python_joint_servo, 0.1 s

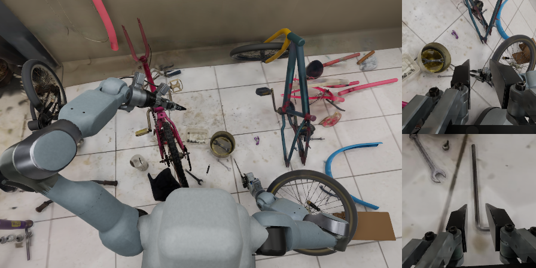R joints -66 30 -35 91 52 7 16, 291 -276 49, 59 24 -77, 38 -92 0, 21. L joints -88 -64 145 -97 -140 25 52, 487 84 620, 11 -76 -64, -57 -58 58, 22. Camera 63 -2 1463, 34 0 -94, 2 -100 0
right.servo_j([-1.147, 0.518, -0.604, 1.585, 0.914, 0.123, 0.284])
right.gripper.move(0.021)
left.servo_j([-1.535, -1.120, 2.530, -1.697, -2.440, 0.437, 0.902])
left.gripper.move(0.022)

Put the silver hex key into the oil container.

right.servo_j([-1.100, 0.604, -0.602, 1.492, 0.908, 0.097, 0.261])
